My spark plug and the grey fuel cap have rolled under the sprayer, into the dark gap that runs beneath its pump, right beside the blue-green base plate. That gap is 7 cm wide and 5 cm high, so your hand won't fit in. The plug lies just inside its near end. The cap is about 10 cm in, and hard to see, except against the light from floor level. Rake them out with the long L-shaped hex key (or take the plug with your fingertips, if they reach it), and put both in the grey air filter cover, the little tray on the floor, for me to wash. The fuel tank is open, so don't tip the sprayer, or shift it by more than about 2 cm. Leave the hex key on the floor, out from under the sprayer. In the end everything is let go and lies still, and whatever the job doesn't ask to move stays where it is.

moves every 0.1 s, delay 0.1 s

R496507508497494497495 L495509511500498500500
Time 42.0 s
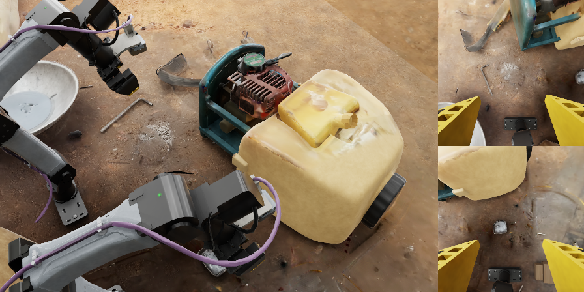C554 R511678321540588526553500415093 L444679429538589524552501415093

R492514516495489494495 L490519522499495500500
R489518521493485491491 L487526530499493500500
R490513520493484488494 L490525532501494498500
R495505515494487486500 L496519528502497497500
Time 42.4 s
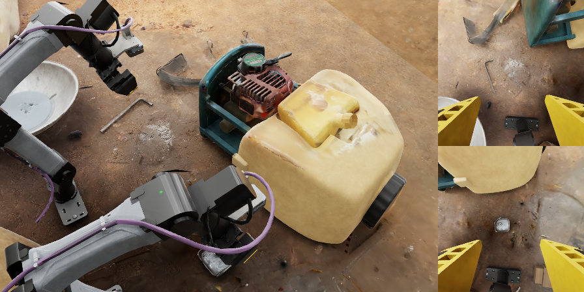C554 R507684327537589527563497422085 L438686435532591525560501420093

R497505515494487485493 L498520528502498496495
R497508516493486485493 L498521530502498496500
R497508515494487487500 L498522528501498496500
R497508516494487486494 L498525529501498497494
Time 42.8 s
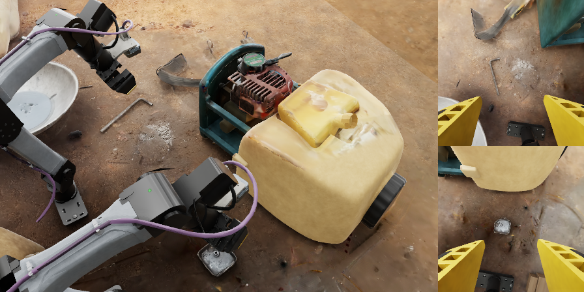C554 R503689333540587528574487434077 L434694443530591527565501424089

R498508517494486486494 L498526530501497496494
R497507516494487486500 L499524528501498496500
R498506516494487486494 L499526528501497496492
R497507517494487485494 L500527529502497496492
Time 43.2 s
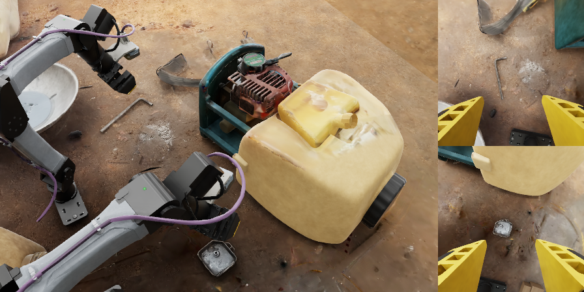C554 R500695339542586529582478447070 L431704452528592528570501428082

R497506516495487486500 L500526526502497497500
R497506516495487486493 L500528527502497497489
R498506517495487486494 L499529528502497497489
R498505517496488486500 L499527527502497497495
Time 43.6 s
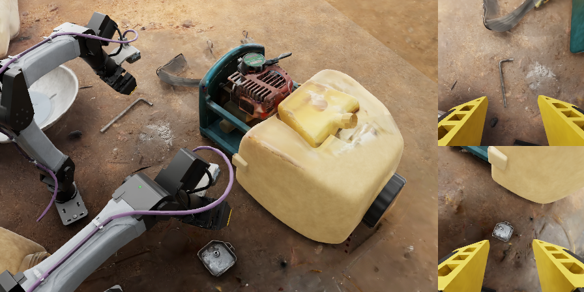C554 R497700344544585530587468462061 L430714458526592529573500432069

R497506518496487486494 L499530527502496497488
R498507518495486486494 L500531527502496497488
R498506517496487487500 L499529525502496497493
R497508521495485486493 L499529525502496497491
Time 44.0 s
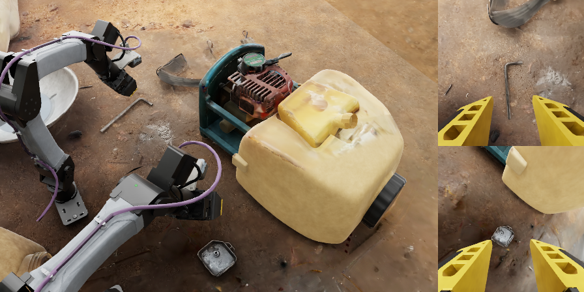C554 R494705350546583532589459478054 L428725465524592529576500435054

R495513525494483485493 L499528525502495497491
R493517528492481484491 L500519519502497497500
R494520529492481484494 L501510512502497498500
R497518530492481483492 L501502507502498498500
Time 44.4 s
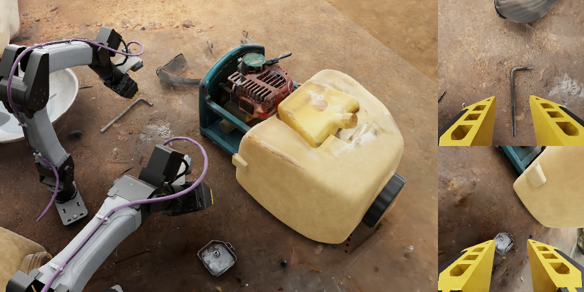C554 R489712357548580536586449499044 L427733471524592530578500438046

R498516531493480483494 L501499505501498498500
R499515532493480483492 L500500502
R498515533493479483495
R499516533493479483493
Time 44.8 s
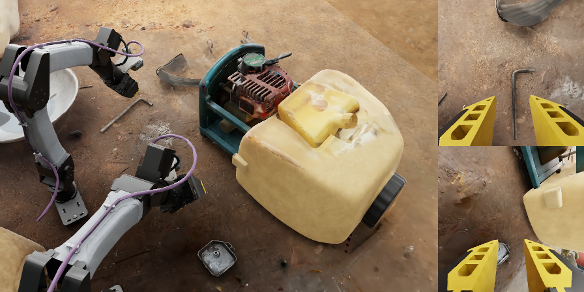C554 R486719366549578539577441522033 L427733472524592532578501438046

R499515533493479483495
R501515533493479483493
R501514534493479484495
R502514534493478484493
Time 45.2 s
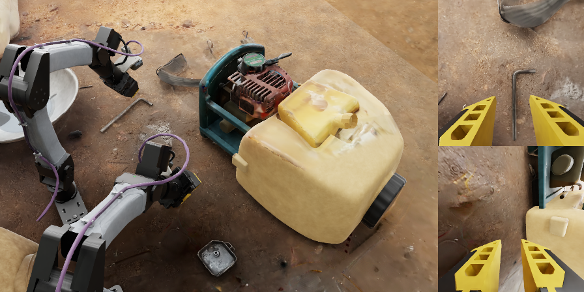C554 R484727375548576543563435544025 L427733472524591532579500439046

R503514534492478484495
R503513535493477484494
R502511538494477484500
R502509541495476485494
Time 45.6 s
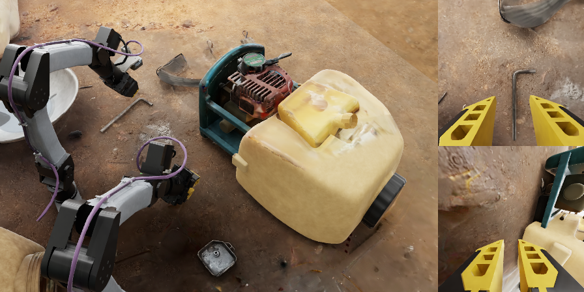C554 R485735382548576545544436563017 L427733472524591532580500439046

R502508543495475485500
R501501535499481489500
R501503531499484490500
R500504528500485492500
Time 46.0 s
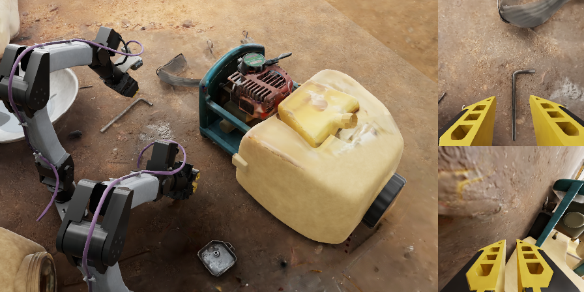C554 R486741390546575548523438575012 L427733472525591532579500439046

R500507527499486493500
R500508524499488494500
R500501520501491495500
R501499519502492495500
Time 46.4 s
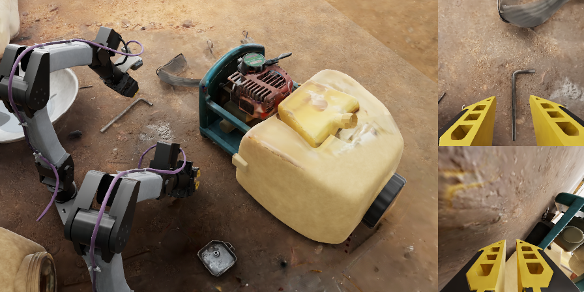C554 R486746394545574550511440579012 L427733472525591532579500439046

R501499517502493496500
R501502516502494497500
R501504515501495497500
R501503515501495497500
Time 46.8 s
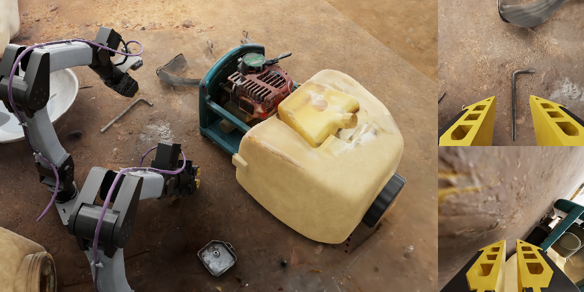C554 R486748397544573552505441580012 L427733472525591532579500439046

R502503515501495497500
R502500514502496498500
R501498512503497498500
R501496510503498499500
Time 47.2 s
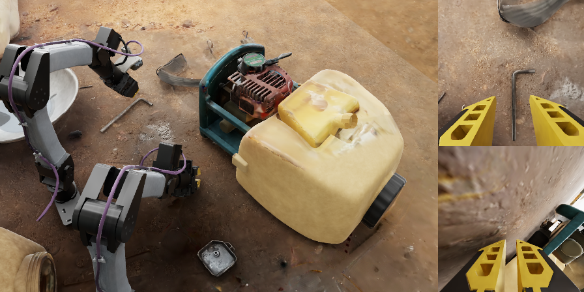C554 R486750398544574552501442581012 L427733472525591532579500439046

R501496509503498499500
R501497508
R501497508
R501498507
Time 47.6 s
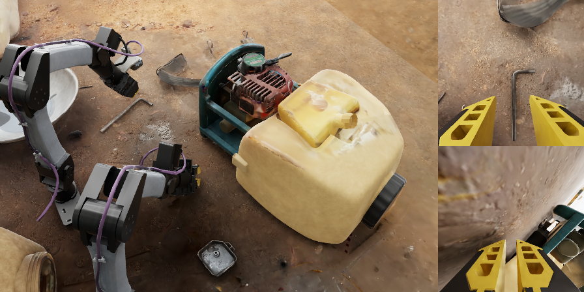C554 R486749399543573554500441581012 L427733472525591532579500439046

R501498505
R501499503
hold
hold
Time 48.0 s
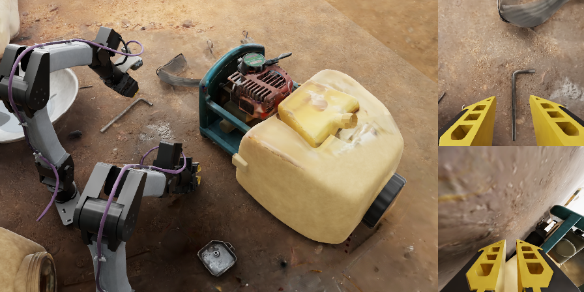C554 R486749400543572555499440580012 L427733472525591532579500439046

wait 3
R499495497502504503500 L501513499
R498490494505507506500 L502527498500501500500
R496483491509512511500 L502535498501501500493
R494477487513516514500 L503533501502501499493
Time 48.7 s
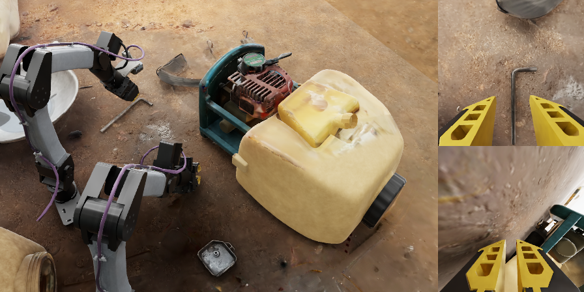C554 R486749401543572555502438579012 L427739470524592530579499439044

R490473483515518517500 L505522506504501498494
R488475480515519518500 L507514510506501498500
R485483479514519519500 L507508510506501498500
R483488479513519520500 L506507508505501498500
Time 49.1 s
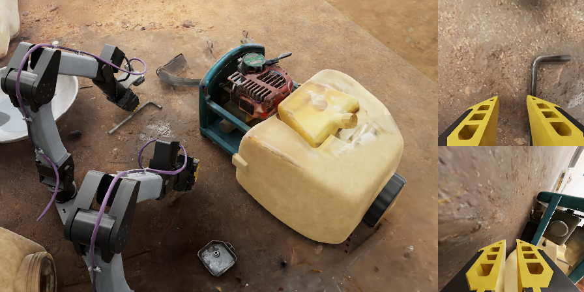C554 R485741399543568560522428566012 L426749469524593529579499439037

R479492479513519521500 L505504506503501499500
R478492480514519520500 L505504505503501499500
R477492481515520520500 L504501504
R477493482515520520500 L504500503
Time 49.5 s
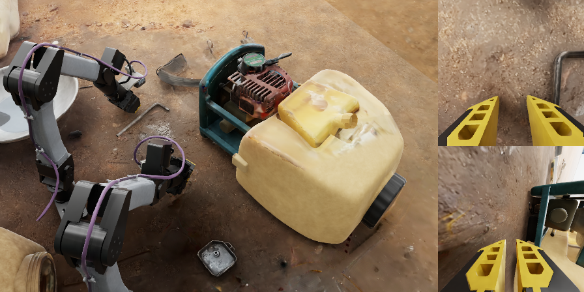C554 R480738396541567562544426551012 L427751470524592531579499439037

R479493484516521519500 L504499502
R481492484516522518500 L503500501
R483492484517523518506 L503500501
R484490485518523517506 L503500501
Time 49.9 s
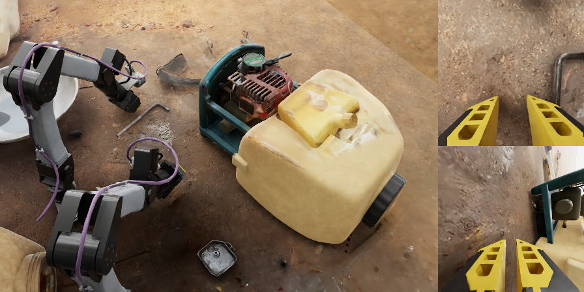C554 R472738393538567563564431534013 L427751471525591532579500439037

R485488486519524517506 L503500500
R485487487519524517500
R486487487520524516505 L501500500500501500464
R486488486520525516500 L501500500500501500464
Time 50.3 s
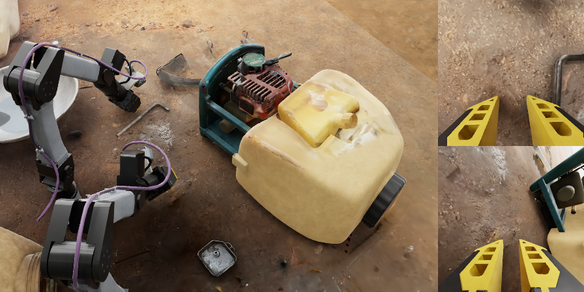C554 R465738390538565565579440513020 L427751471525591533579500439026

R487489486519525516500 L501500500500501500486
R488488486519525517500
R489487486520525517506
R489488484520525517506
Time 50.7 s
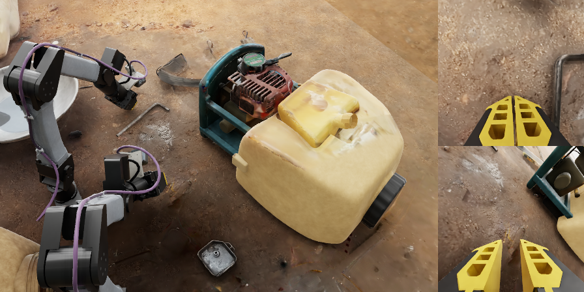C554 R459737388540562567588454490024 L427751471525591532579500439000

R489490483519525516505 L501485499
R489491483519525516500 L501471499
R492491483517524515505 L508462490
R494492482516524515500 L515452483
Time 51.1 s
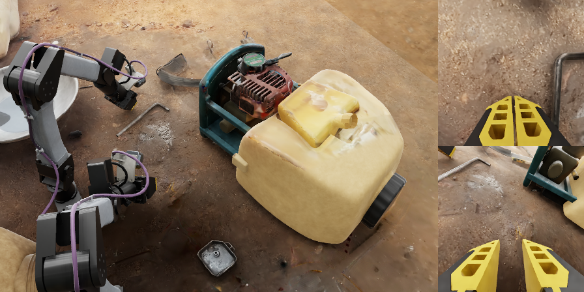C554 R451735387543558569590475465032 L427750470525592530579499439000

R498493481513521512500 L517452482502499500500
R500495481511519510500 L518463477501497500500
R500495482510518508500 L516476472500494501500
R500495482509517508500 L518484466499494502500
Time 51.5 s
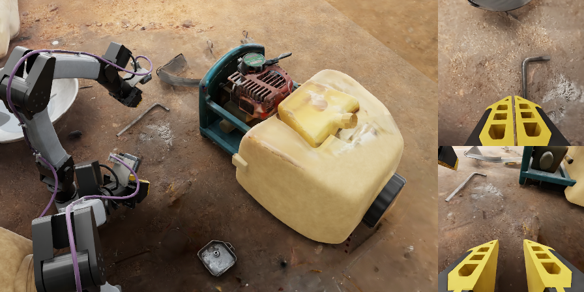C554 R447734385545556569587492451034 L436740463528591531576499435000

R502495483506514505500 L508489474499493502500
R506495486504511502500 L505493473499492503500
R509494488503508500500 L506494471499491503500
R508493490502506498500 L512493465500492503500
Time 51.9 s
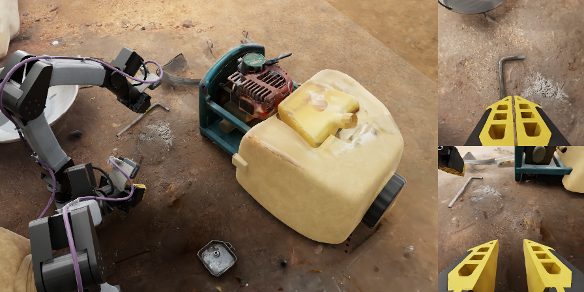C554 R446735383547556568583499444034 L443739455528591530576498434000

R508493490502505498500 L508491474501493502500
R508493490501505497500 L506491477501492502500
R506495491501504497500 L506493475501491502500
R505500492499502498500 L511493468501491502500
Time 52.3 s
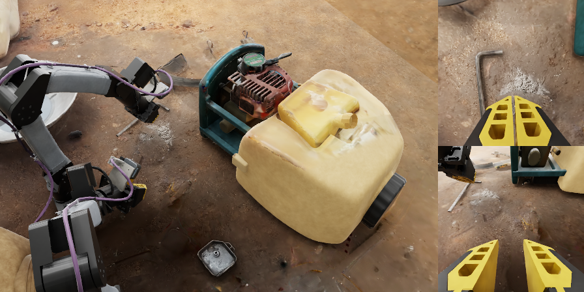C554 R447732383549555568581500441034 L450739446528592529575498434000

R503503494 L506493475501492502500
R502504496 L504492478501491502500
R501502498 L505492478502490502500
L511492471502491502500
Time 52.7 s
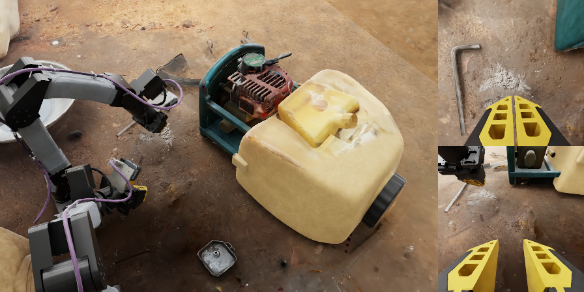C554 R447733381551554567580498440034 L457740435527592529576498435000

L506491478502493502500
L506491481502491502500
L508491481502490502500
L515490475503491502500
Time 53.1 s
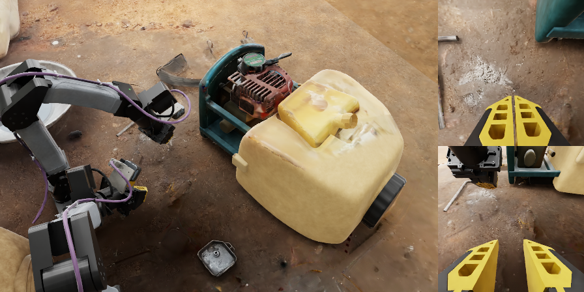C554 R448733381551555567580498440034 L462740426527592528576498435000

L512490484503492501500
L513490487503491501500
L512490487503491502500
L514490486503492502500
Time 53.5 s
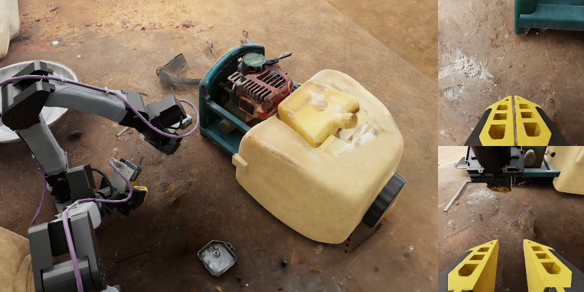C554 R448733381551554567580498440034 L468740417526593527576498435000

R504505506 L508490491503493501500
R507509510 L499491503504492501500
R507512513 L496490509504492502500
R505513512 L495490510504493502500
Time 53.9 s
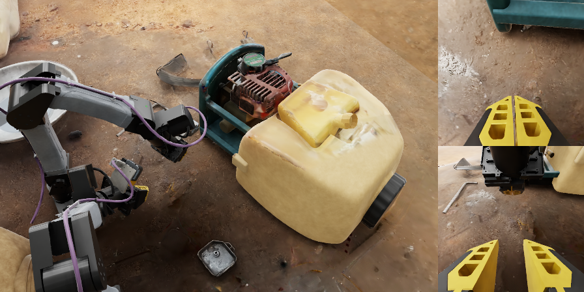C554 R449733382552554566580499439034 L473740411527593527576497436000

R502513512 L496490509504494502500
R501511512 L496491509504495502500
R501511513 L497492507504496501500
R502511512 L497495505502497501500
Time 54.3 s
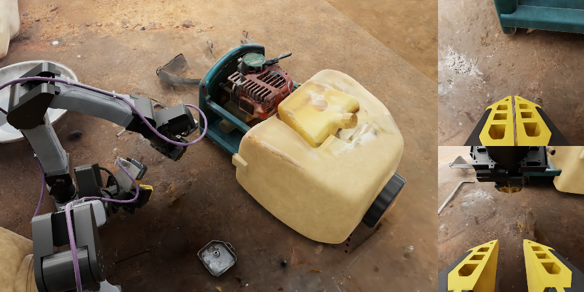C554 R451735384552554566579498439034 L472738413525592530579499438000

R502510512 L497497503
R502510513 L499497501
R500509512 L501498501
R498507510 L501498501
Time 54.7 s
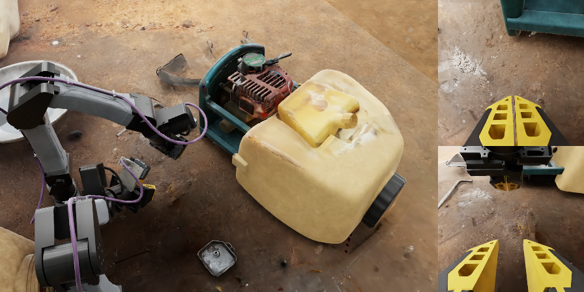C554 R452738385552555566579498439034 L471738413523592532580501440000

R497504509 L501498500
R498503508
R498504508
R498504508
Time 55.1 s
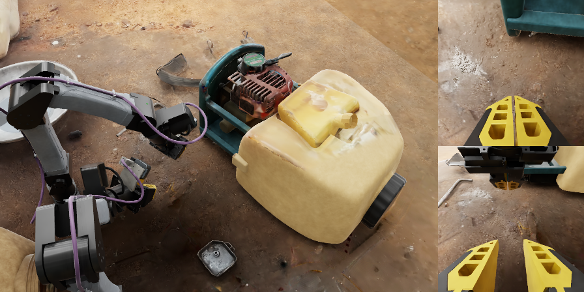C554 R452738386552555566580498440034 L471738414523592532580501440000

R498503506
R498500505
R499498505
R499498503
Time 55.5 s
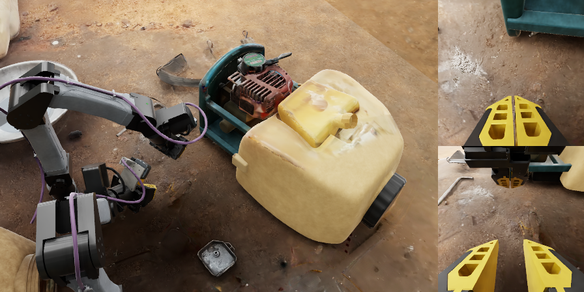C554 R452740387550555567581498441034 L471738414523592532580501440000

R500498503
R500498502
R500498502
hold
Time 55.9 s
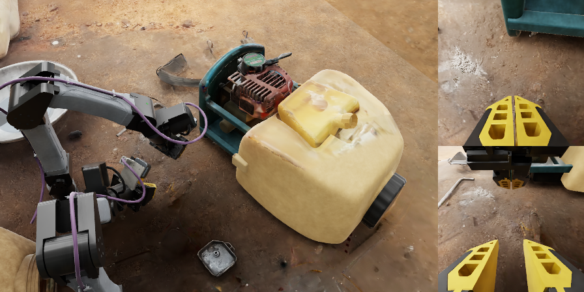C554 R452739387550555567581499441034 L471738414523592532580501440000

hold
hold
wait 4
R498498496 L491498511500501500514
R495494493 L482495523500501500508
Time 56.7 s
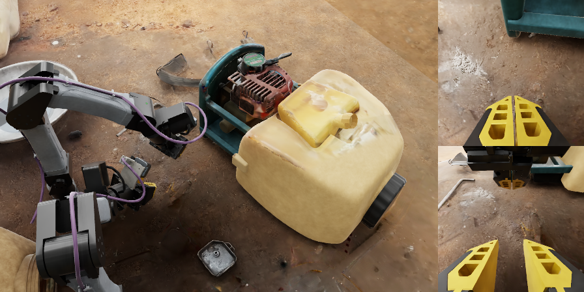C554 R452739388550555567581499441034 L471737414523592532580500440003

R495494493 L482496521501501500505
R496492491 L477501521500504502506
R494489491 L474507520499506504509
R493487490 L470508526499507505505
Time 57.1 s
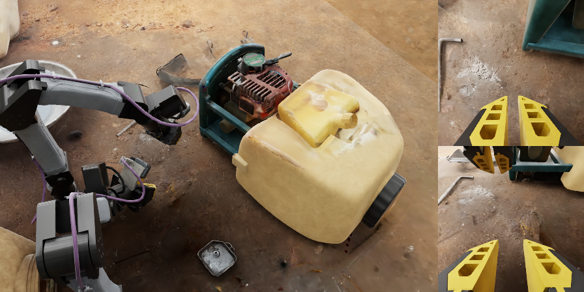C554 R451739387550556567581498441034 L467732423526591534582498443013

R495488490 L477507519500506504500
R497489489501503499500 L480507518500508503509
R497489488501503499500 L479508520499508503509
R497488487501503499500 L476508528499507503505
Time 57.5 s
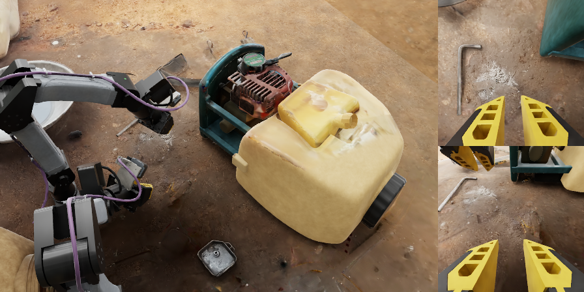C554 R449737385549556567581498442034 L459731434524591533582499442024

R498488489502502499500 L482507521499506502500
R498488489502503499500 L487506520499508501509
R497489488 L489505523499509500509
R496490486 L486504532500508500505
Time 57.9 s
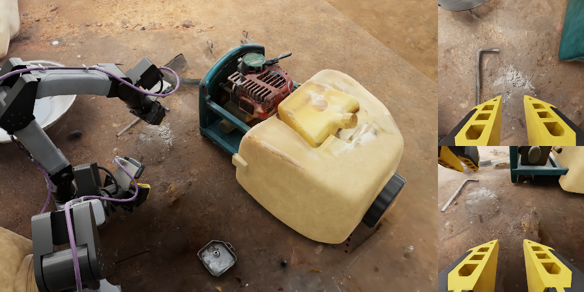C554 R448735384549555567581499442034 L452731442523592533582501442030

R498490488 L492503527501507500500
R500491490 L498504528501508499508
R502493492 L500506528500509499508
R501493493 L499507530499508499505
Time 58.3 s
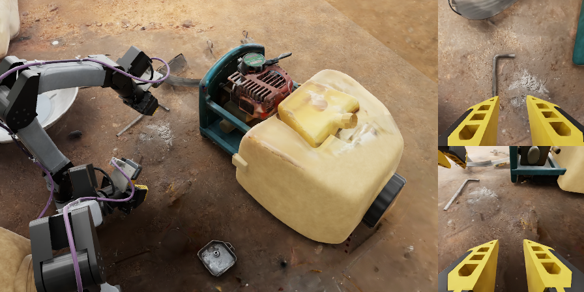C554 R447735383549555567581498442034 L446730451523591533581501441038

R501493493 L499507529500507499500
R501493494 L503507521500507499500
R501494495 L504508517500507499500
R501497496 L505508515500506499500
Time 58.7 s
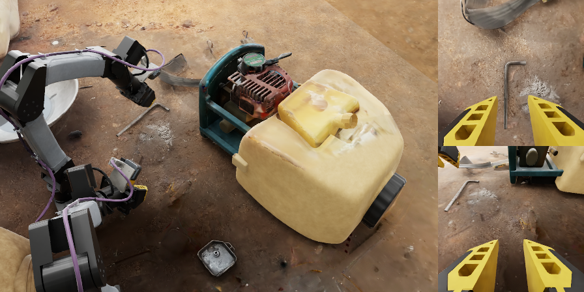C554 R447733382550554567581499441034 L442730459524591533580501440041

R501500496 L505508514500505499500
R501502497 L505508513500505499500
R500502499 L505509513500504499500
R500502499 L505509513500504499500
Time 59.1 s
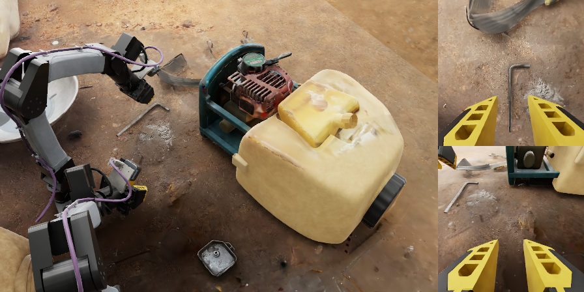C554 R448732381551554567580499440034 L441730462524591533579501439041

L505509513499504499500
L506509511499504499500
L507508508500504499500
L507509504499504499500
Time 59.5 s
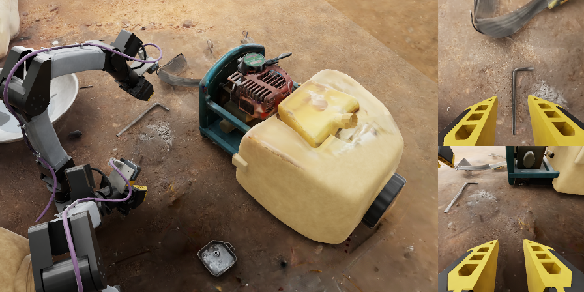C554 R448732381551554567580499440034 L441730465525591533579501438041

L507510503499504499500
L507510503499503499500
L506510503499503500500
L506508503
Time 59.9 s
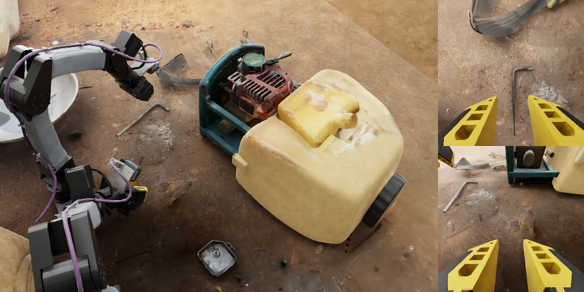C554 R448733381552554566580498440034 L441732465525592531578500437041

L505503504
L505499504
L504498503
L503499502
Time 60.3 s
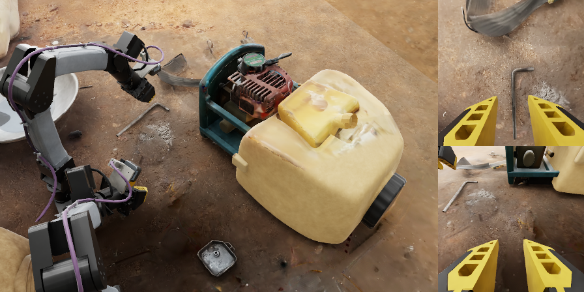C554 R448733381552554566580498440034 L442733466525592531577500436041

hold
hold
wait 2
L500515498
L500529498500499500500
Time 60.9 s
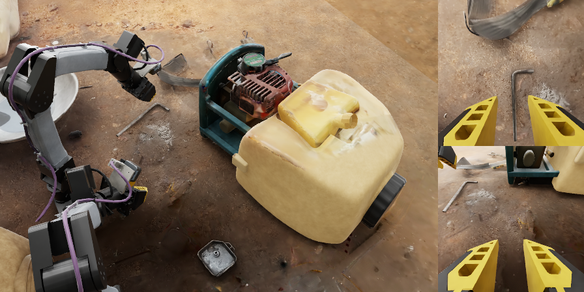C554 R448733381552554566580498440034 L442732467526591532577500436041

L500540496
L498548492
L498540493498498501495
L499531496500498500495
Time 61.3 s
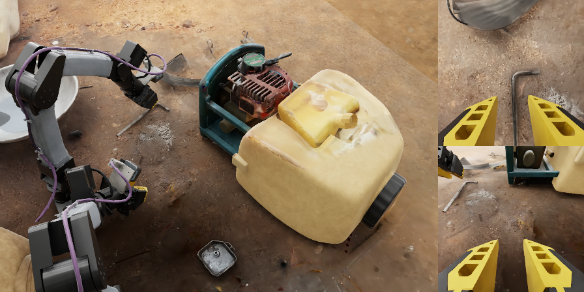C554 R448733381551554567580498440034 L443742467526591531577500436040

L499522497
L498520495
L497518493
L496517492
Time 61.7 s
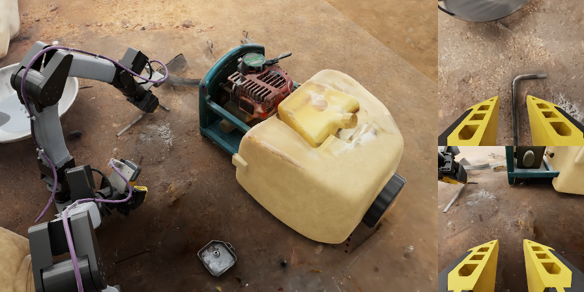C554 R448733381551554567580498440034 L443747468527590533577501436037

L496514491497498501500
L495513490497498502500
L495512489497498502500
L495511489497498502500
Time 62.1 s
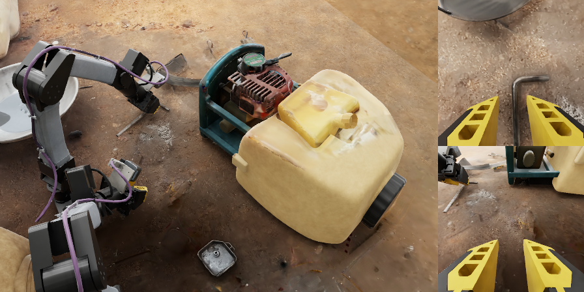C554 R448733381551554567580498440034 L444748468527590534577501436037

L494512489497498502500
L494512489497498502500
L494510491497498502500
L496505495
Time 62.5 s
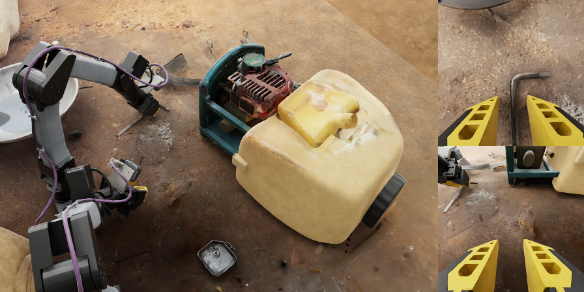C554 R448733381551554567580498440034 L443750467527591532577500436037

L497502498499499501464
L497502498499499501464
L497502498499499501487
L496502498499499501492
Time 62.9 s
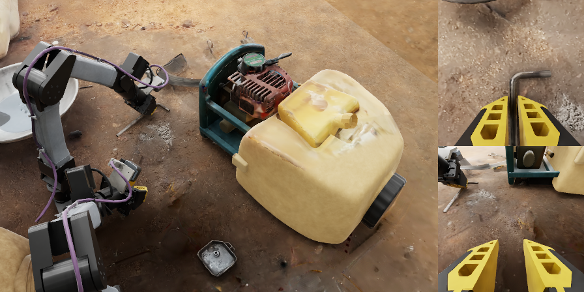C554 R448733381551554567580498440034 L443751466527591532577499437010

L497502498499500501491
L497502498499500501491
L497502498
L497502498
L498488497
L499475496
L504465487
L509454480
